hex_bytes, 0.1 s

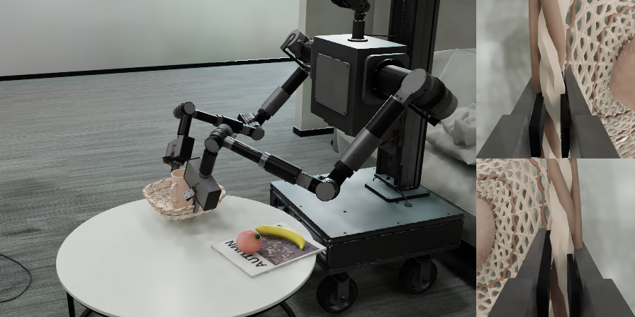R -241 790 1913, -18 79 -58, -48 44 76, 6. L -143 792 1688, -24 89 38, -48 -45 75, 6. Camera 878, 0 34 94, 100 0 0

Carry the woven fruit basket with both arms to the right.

7D983D7F5800800800FFF7CF820828800800800FFF
